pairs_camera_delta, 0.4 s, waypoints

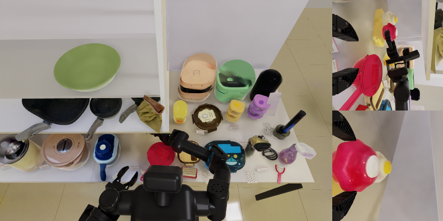R -136 71 1414, -57 -47 67, 80 -51 32, 101. L -208 368 1179, 48 -57 66, 87 40 -29, 59. Camera 1321, -2 -55 -83

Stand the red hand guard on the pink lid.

R: position x=+107 y=+78 z=-83 rotation rx=+0.0 ry=-7.0 rz=-10.7 grip=-14 | L: position x=+0 y=+0 z=+0 rotation rx=+0.1 ry=+0.0 rz=+0.1 grip=+1
